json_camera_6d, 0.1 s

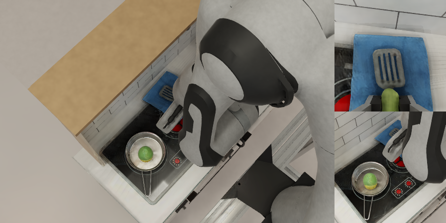R 38 -27 1071, -15 16 98, 59 -77 22, 18. Camera 1036, 0 -30 -95
{"arm": {"position": [0.038, -0.027, 1.071], "rotation": [-0.790, -0.613, -0.024, 0.594, -0.774, 0.217], "gripper": 0.018}}

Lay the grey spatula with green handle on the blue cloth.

{"arm": {"position": [0.038, -0.028, 1.068], "rotation": [-0.790, -0.613, -0.023, 0.594, -0.774, 0.217], "gripper": 0.037}}
